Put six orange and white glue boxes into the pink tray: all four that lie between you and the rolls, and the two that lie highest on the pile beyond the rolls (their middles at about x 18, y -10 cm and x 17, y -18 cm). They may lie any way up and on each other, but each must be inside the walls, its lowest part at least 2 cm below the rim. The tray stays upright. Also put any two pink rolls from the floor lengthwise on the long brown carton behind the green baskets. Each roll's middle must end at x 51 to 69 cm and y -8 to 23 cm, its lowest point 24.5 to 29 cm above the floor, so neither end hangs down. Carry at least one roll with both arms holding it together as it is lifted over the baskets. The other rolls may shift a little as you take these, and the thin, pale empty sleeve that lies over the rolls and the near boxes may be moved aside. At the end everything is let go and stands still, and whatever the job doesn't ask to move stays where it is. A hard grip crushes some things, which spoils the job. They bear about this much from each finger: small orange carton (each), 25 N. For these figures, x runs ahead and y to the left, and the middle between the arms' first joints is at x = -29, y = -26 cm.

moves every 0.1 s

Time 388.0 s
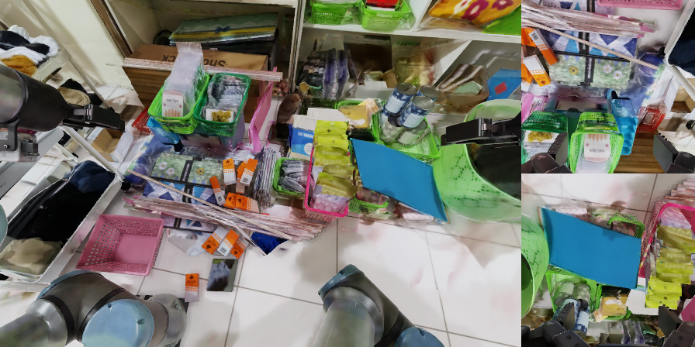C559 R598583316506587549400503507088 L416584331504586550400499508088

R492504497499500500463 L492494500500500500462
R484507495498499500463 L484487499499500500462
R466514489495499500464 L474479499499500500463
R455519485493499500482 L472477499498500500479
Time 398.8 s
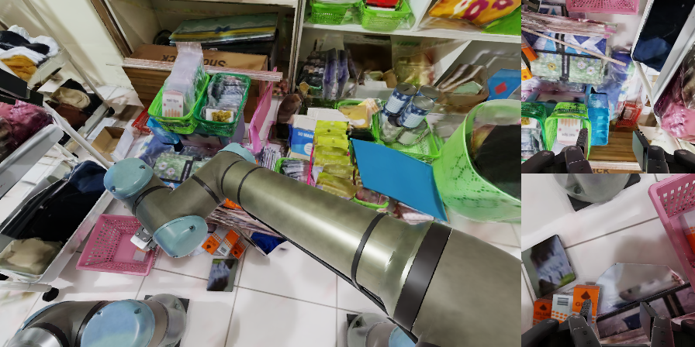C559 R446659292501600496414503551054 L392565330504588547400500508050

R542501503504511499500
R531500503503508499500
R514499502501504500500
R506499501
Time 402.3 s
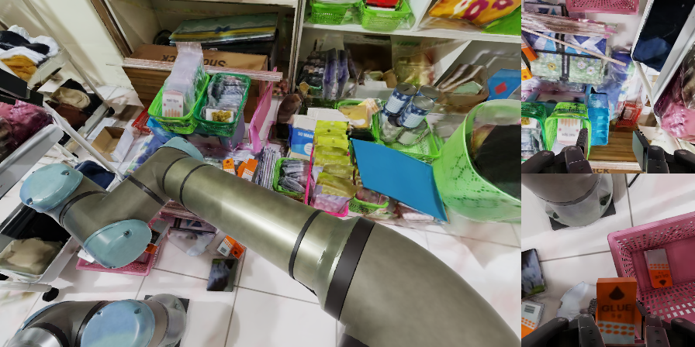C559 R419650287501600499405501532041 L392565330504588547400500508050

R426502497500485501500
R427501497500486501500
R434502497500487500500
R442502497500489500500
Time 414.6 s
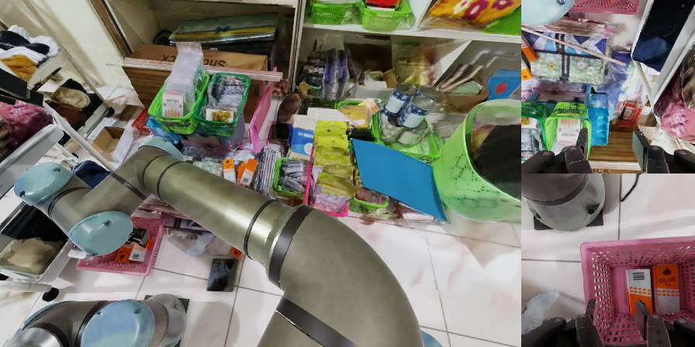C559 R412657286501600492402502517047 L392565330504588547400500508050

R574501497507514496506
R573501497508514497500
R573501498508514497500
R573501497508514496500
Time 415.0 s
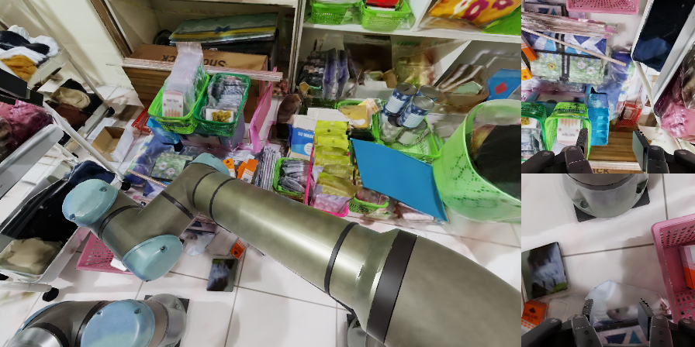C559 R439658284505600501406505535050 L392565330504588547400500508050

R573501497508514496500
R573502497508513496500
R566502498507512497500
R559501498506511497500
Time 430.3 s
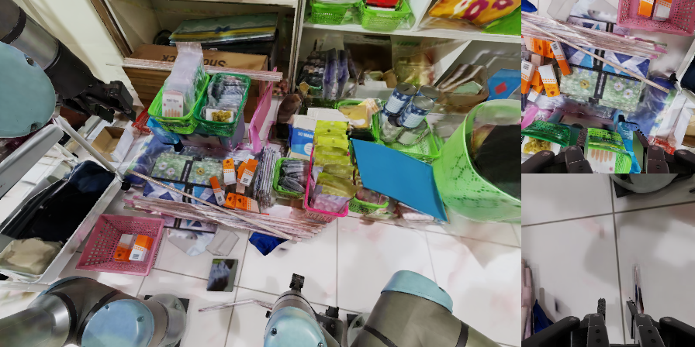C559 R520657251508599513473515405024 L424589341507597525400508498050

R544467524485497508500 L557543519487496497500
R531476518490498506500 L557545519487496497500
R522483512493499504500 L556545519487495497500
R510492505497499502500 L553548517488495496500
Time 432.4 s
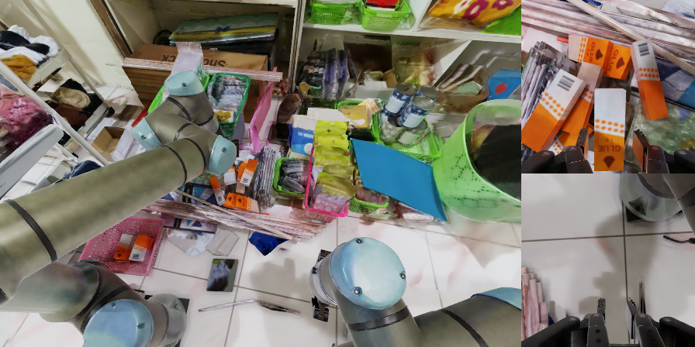C559 R532648258500600500475500403024 L469656350516599494402514483050

L503519499
L502517499
L502510499
L501506499
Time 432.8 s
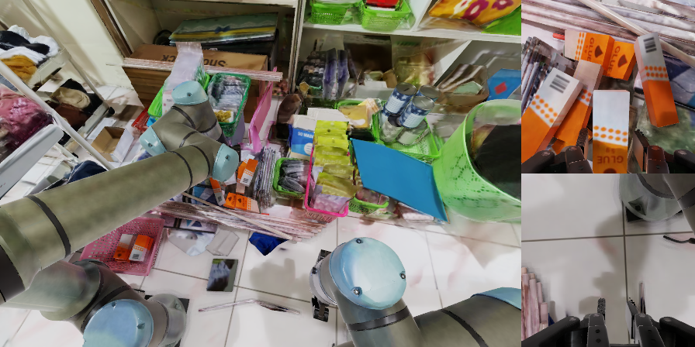C559 R532648258500600500475500403024 L470662350516599494402514483050

L500501500500500500486
L500500500500500500486
L500500500500500500486
hold
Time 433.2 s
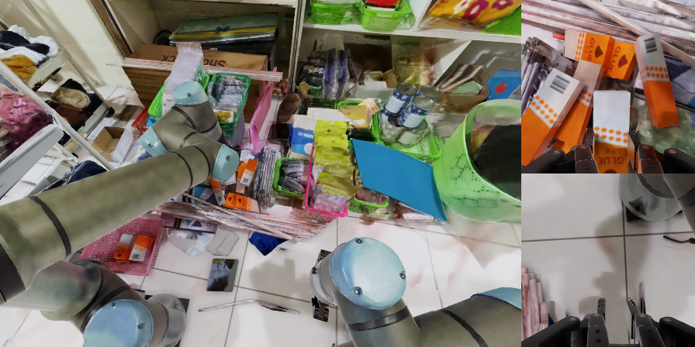C559 R532648258500600500475500403024 L470662350516599494402514483036

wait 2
L500490500
L500480500
L494468495
L488465490501501501500
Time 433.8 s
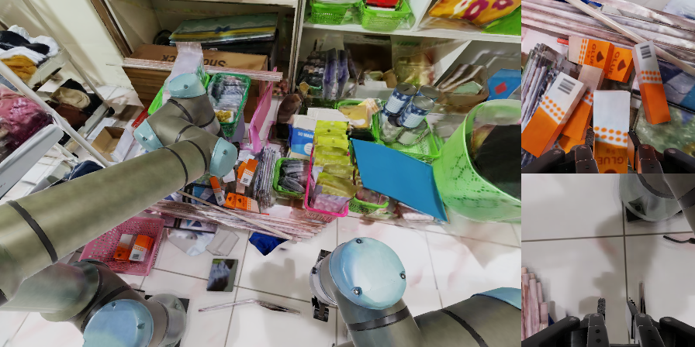C559 R532648258500600500475500403024 L469655349515599493402514483036

L471473476501504502500
L459484465502506503500
L447494455502506503500
L446496453502505503500
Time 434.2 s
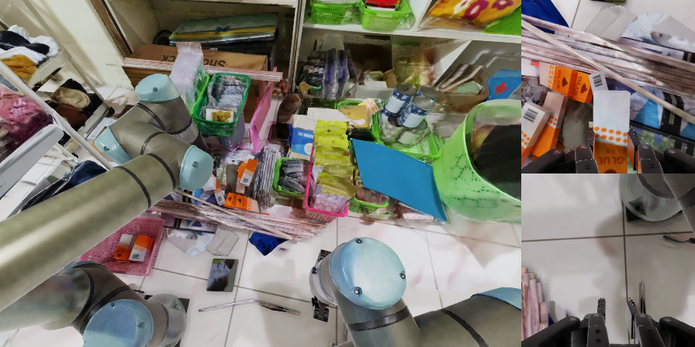C559 R532648258500600500475500403024 L456649338512599494401512489036

L444499452502505503500
L445501451502505503500
L445502452502505503500
L445503452502505503500
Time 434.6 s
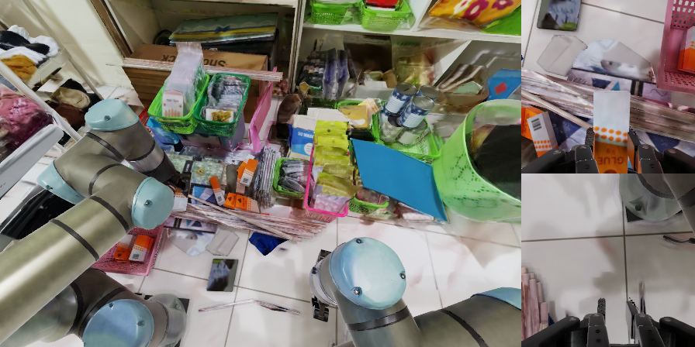C559 R532648258500600500475500403024 L434649319508600496400507496036

L444502452502505503500
L444502452502505503500
L445502452502505504500
L446503452502506504500
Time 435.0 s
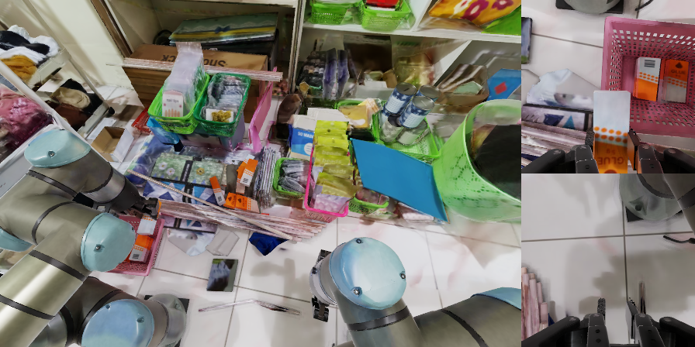C559 R532648258500600500475500403024 L413650302503600498400503503036

L452502457502505503500
L457502462501504502500
L470501474
L479501482500502501500
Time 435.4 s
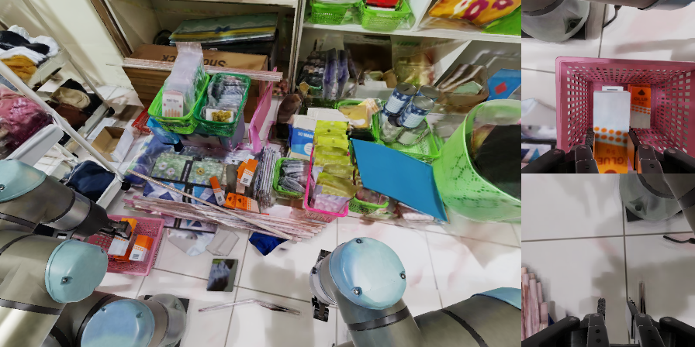C559 R532648258500600500475500403024 L399651289501600500400501508036

L491501492
L496501496
hold
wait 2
L500510500
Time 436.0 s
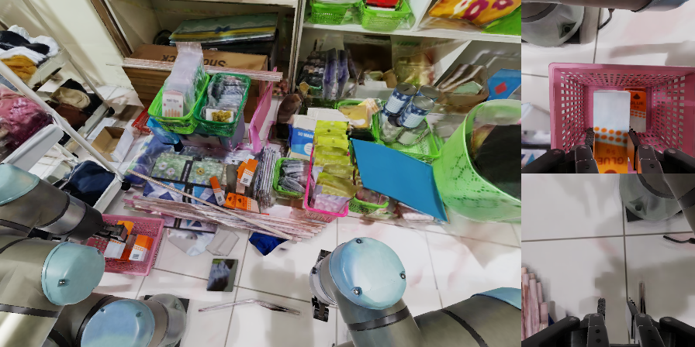C559 R532648258500600500475500403024 L398651288500600500400500509036

L500521500
L500538500
L500547500
L500545500
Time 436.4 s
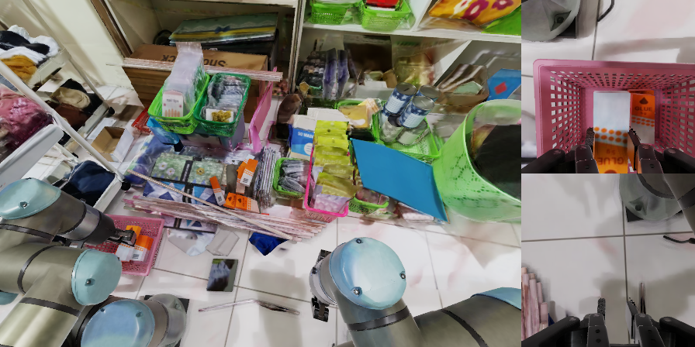C559 R532648258500600500475500403024 L398664288500600500400500509036

L500536500
L500524500
L500520500
L500510500
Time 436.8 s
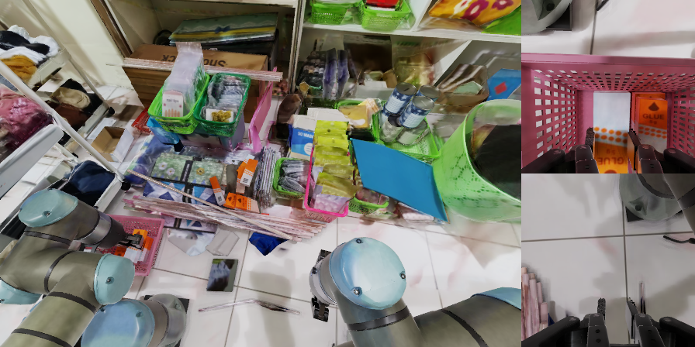C559 R532648258500600500475500403024 L398673288500600500400500509036

L500505500
L500500500501500500508
L500500500500500500508
L500500500500500500508
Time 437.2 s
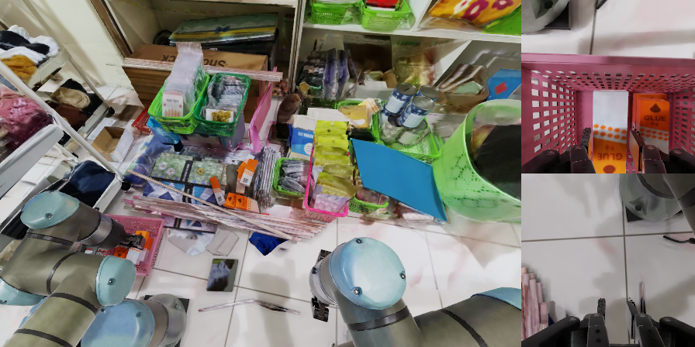C559 R532648258500600500475500403024 L398674288500600500400500509043

hold
hold
hold
L500490500
L500479500
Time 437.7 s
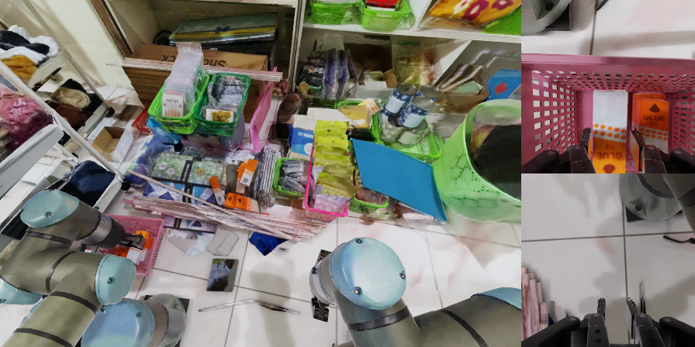C559 R532648258500600500475500403024 L397672288500600500400500509043

L503459503
L506448504
L526452517502502501500
L544466528503504501500
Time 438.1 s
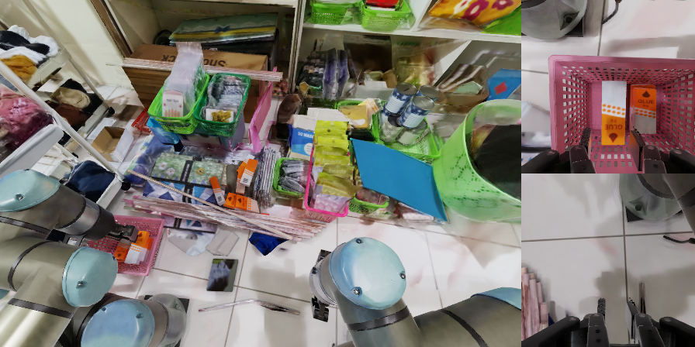C559 R532648258500600500475500403024 L403656291500600501400500510043

L560480537503505502500
L561484538503504501500
L562488539503504502506
L562488539503505502506
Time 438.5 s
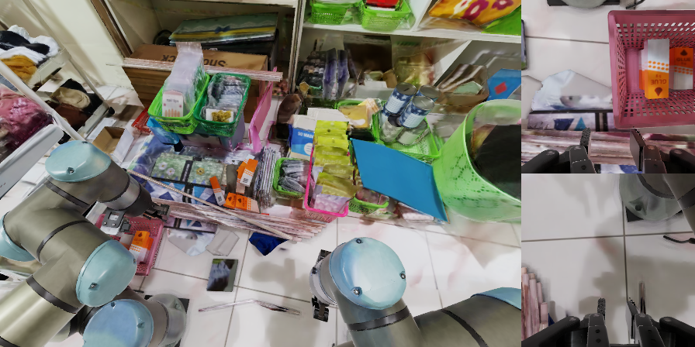C559 R532648258500600500475500403024 L425650305498600505401497515046

L562488539502505502505
L563488539502505501500
L562488539503504501500
L562488539503505502500
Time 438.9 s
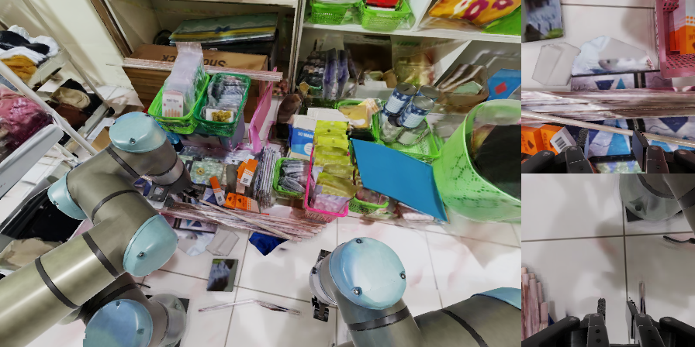C559 R532648258500600500475500403024 L448646319497600508402495521049

L562488539503505502500
L563488539503505502500
L563488538503504501500
L562488539503504501500
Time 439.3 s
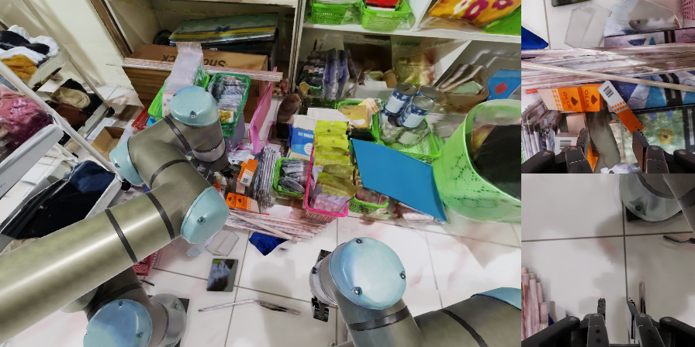C559 R532648258500600500475500403024 L471641332495599512404492527049

L555490535502504501500
L549491531502504502500
L534494521501503501500
L524496514501502501500
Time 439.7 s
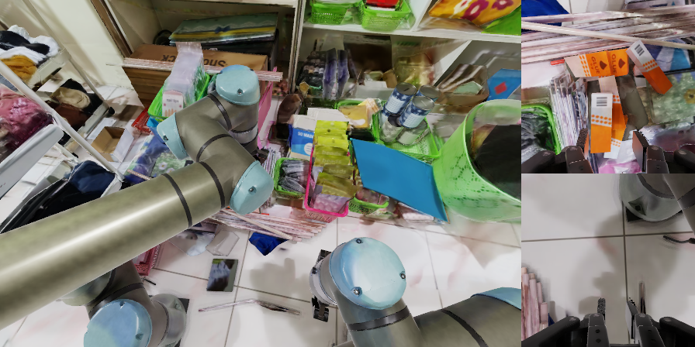C559 R532648258500600500475500403024 L487638342494599514405490531049

L510498506
L506499503
hold
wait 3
L500511502
